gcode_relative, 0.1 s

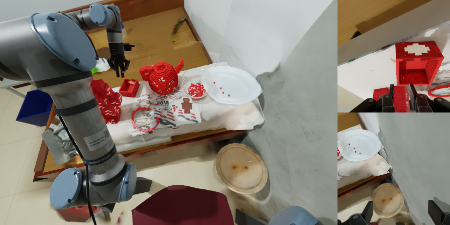R 266 -334 413, 47 -1 -88, -1 -100 1, 87. L 559 533 107, -59 -3 -81, 4 -100 1, 29. Camera 121 27 654, 42 25 -88, 27 -95 -14

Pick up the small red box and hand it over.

T2 G91 G1 X0.8 Y0.5 Z-1.2 A0.0 B0.3 C0.1 S28.3
